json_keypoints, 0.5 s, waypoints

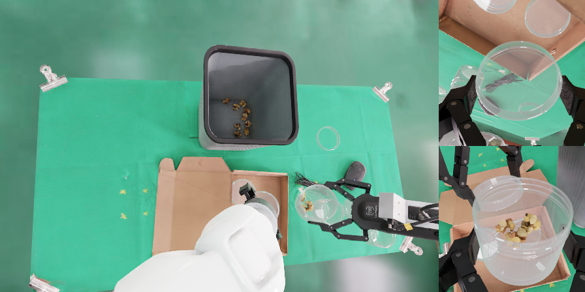R 417 -149 254, 19 78 -60, 95 -29 -8, 80. L 412 -49 195, 4 -41 -91, 88 44 -16, 83. Camera 459 197 850, 16 -22 -96, -6 -98 21
{"right": {"points": [395.1, -242.3, 326.2, 370.0, -134.5, 258.2, 464.9, -163.6, 249.9]}, "left": {"points": [407.3, 0.3, 304.0, 457.3, -25.8, 186.2, 366.4, -71.6, 202.9]}}

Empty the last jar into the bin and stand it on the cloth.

{"right": {"points": [428.8, -227.8, 375.9, 428.8, -112.6, 322.9, 501.2, -147.9, 309.2]}, "left": {"points": [423.6, -21.0, 237.8, 482.3, -39.5, 125.0, 401.9, -84.1, 128.0]}}
